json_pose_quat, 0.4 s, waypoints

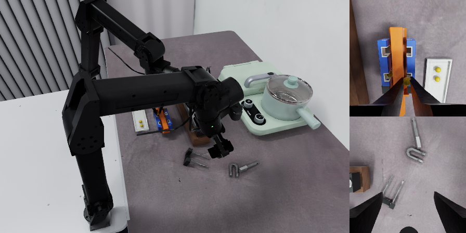R 358 -242 139, 26 -1 -97, 0 -100 1, 73. L 242 4 78, 1 -6 -100, -100 1 -1, 10. Camera 136 -619 687, 19 68 -71, 96 -27 -1
{"right": {"position": [0.358, -0.242, 0.139], "rotation": [0.003, 0.992, -0.002, 0.130], "gripper": 0.073}, "left": {"position": [0.242, 0.004, 0.078], "rotation": [0.019, 0.703, -0.711, 0.024], "gripper": 0.010}}

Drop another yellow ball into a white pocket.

{"right": {"rotation": [0.004, 0.992, -0.002, 0.129], "gripper": 0.072}, "left": {"position": [0.242, 0.003, 0.079], "rotation": [0.020, 0.704, -0.709, 0.026], "gripper": 0.004}}
